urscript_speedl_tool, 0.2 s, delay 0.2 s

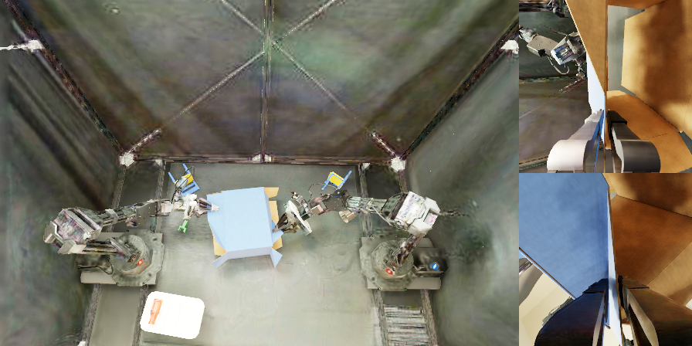R 75 1120 320, -83 43 -35, 55 76 -36, 5. L -143 1085 390, 95 30 13, -29 96 -4, 2. Camera 1239, 1 90 44, 100 -1 0

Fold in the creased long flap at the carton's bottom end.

speedl(in_tool([0.006, 0.008, 0.013, 0.60, -0.12, -0.11]), a=5) # right
rq_move(235) # right
speedl(in_tool([0.000, 0.000, 0.000, 0.00, 0.00, 0.00]), a=5) # left
rq_move(255) # left
